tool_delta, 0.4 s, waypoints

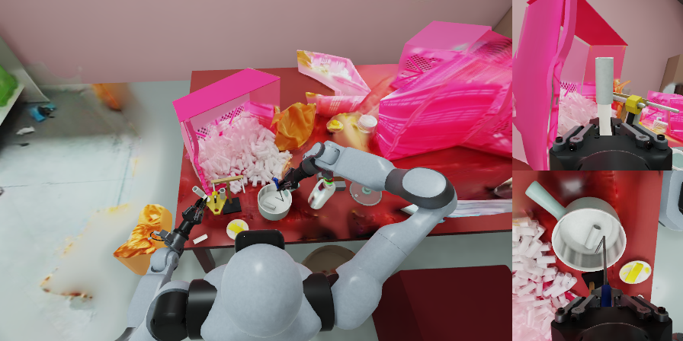R 98 1027 605, -54 84 2, -8 -3 -100, 15. L -217 1067 582, 46 -8 89, 85 -26 -46, 16. Camera 1256, 0 83 56, 100 0 0

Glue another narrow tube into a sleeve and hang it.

R500500500500500500485 L499499507500500500484
